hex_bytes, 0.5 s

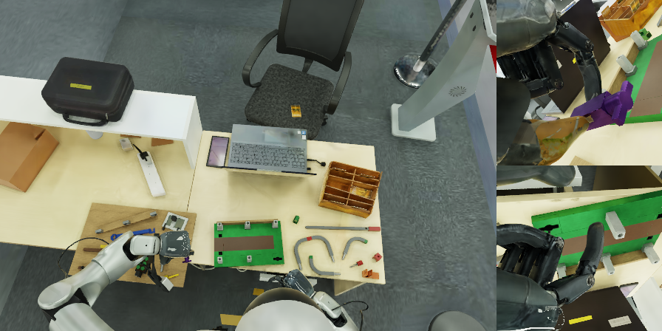R 98 1202 145, -74 67 7, -36 -48 80, 36, tips 26 106 127, 18 148 136, 2 107 74, -19 110 78, -39 109 74. L -208 1196 267, 10 95 29, -97 15 -17, 15, tips 56 -118 110, 56 -141 128, 28 -105 68, 7 -114 72, -12 -119 68. Camera 1320, 1 89 46, 100 -1 0

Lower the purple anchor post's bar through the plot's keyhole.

84B8C4791882A288C7A4B8008008008008008008008008008008008008008008008306255A89AE93E6FAFFF800800800800800800800800800800800800800800800
